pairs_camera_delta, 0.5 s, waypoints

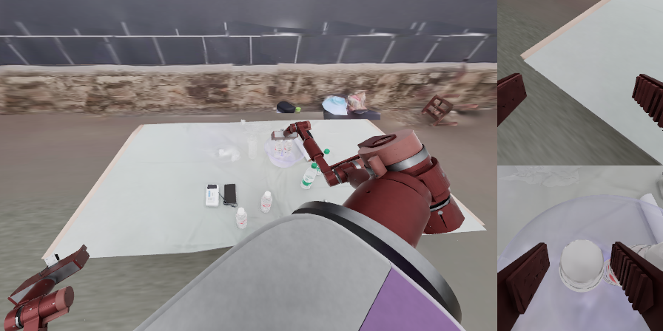R 233 -197 1196, -5 4 100, 100 -5 5, 52. L -730 370 656, -52 -4 85, 76 -47 44, 92. Base. Head -40 48. Camera 927, 0 -67 -74

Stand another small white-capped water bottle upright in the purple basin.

R: position x=-7 y=-14 z=-30 rotation rx=+0.1 ry=-0.1 rz=+0.4 grip=-1 | L: position x=+0 y=+0 z=+0 | base forward=+0 left=+0 turn_left=+0.0 | head pan=+0.0 tilt=-0.1
